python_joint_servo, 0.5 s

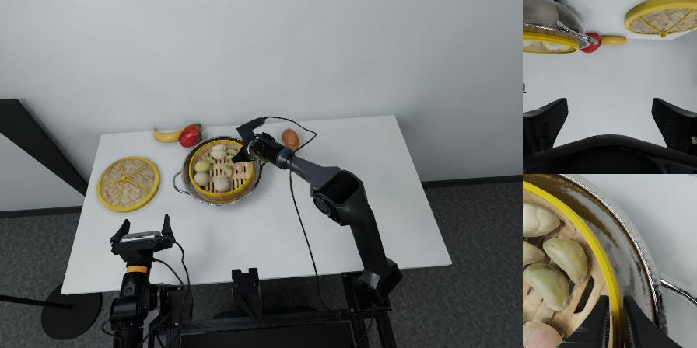R joints 38 128 -100 -15 35 22, 460 29 81, 49 24 -84, 44 -90 0, 9. L joints 3 -2 -1 -2 18 -1, 183 303 191, 97 6 -22, -6 100 -1, 100. Camera -97 1 914, 49 -2 -87, -6 -100 -2
right.servo_j([0.665, 2.237, -1.751, -0.261, 0.618, 0.380])
right.gripper.move(0.009)
left.servo_j([0.055, -0.035, -0.015, -0.041, 0.308, -0.016])
left.gripper.move(0.100)

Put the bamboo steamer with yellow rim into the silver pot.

right.servo_j([0.663, 2.242, -1.746, -0.260, 0.619, 0.393])
right.gripper.move(0.000)
